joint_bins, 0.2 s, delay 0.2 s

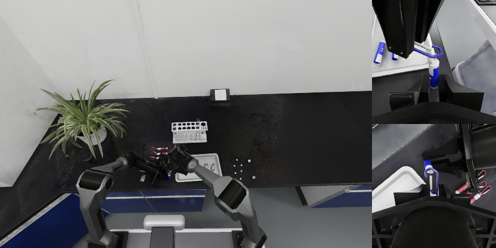R joints 46 116 -95 2 58 78, 318 40 109, 19 21 -96, 51 81 28, 13. L joints -11 117 -61 -60 62 -52, 295 71 44, -17 -75 -65, -98 16 6, 12. Camera -56 -58 921, 63 2 -77, 0 -100 -3

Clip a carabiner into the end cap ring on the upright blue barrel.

129 129 127 128 128 128 0 128 128 128 128 128 128 0
